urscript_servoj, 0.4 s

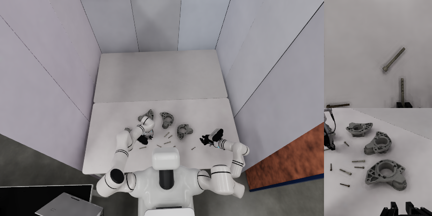R joints -4 110 -62 -98 -116 -88 119, 321 -272 144, 48 47 -74, 67 -74 -4, 20. L joints -68 -116 127 27 124 67 -2, 386 128 10, 5 7 -100, 57 82 8, 8. Camera -110 17 1386, 48 -1 -88, -3 -100 -1
servoj([-0.0648, 1.9136, -1.0848, -1.7121, -2.0278, -1.5385, 2.0836]) # right
rq_move(174) # right
servoj([-1.1904, -2.0204, 2.2245, 0.4751, 2.1571, 1.1664, -0.0309]) # left
rq_move(222) # left

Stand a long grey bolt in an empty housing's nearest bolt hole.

rq_move(175) # right
servoj([-1.1417, -1.9129, 2.2162, 0.7589, 2.1753, 1.3359, -0.3205]) # left
rq_move(255) # left
